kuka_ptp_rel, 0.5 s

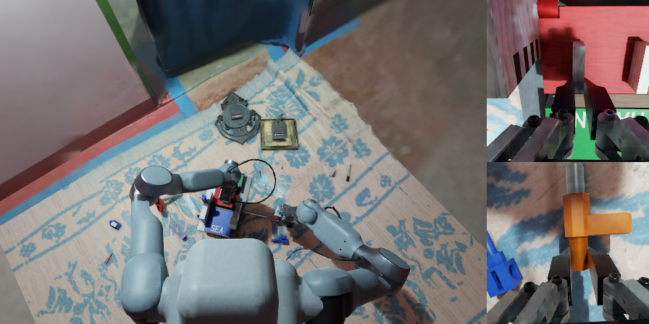R joints -49 42 -27 88 -2 -33 -38, 308 -207 44, 6 23 -97, 97 -24 0, 16. L joints -4 -77 91 -65 39 -29 41, 428 38 68, -1 -1 -100, 23 97 -1, 9. Camera 48 -24 1555, 35 0 -94, 0 -100 0

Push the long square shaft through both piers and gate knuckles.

R: PTP_REL {A1 0.67, A2 1.41, A3 -0.43, A4 -0.06, A5 -0.43, A6 -1.35, A7 -0.12}
R: GRIP(0.0)
L: GRIP(0.0)
